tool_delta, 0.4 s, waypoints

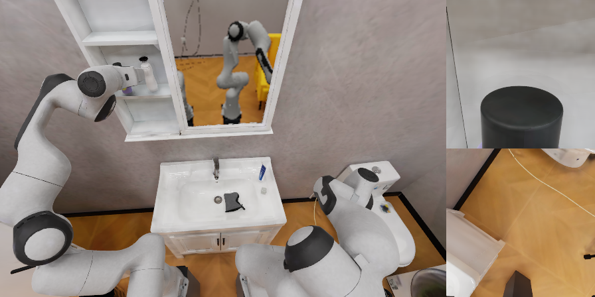R 515 854 372, 0 100 0, 63 0 -78, 78. L -421 387 737, -19 38 91, 98 0 21, 42. Camera 1116, 0 76 66, 100 0 0

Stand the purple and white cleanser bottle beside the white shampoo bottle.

R500501500500500500499 L493500503501500500458
